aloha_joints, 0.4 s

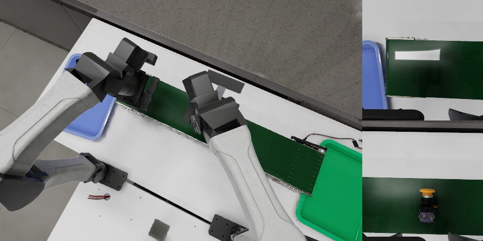R joints 44 105 98 -66 15 43, 282 -19 167, 38 -1 -93, -2 -100 0, 73. L joints -14 84 75 -65 -5 -12, 264 213 161, 30 2 -95, -1 -100 -3, 74. Camera 144 -12 755, 20 11 -97, 40 -92 -2
[-0.237, 1.459, 1.310, -1.133, -0.095, -0.206, 1.00, 0.767, 1.835, 1.703, -1.160, 0.268, 0.748, 0.99]

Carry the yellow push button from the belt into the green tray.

[-0.234, 1.423, 1.315, -1.122, -0.066, -0.182, 1.00, 0.768, 1.856, 1.716, -1.214, 0.246, 0.774, 0.99]
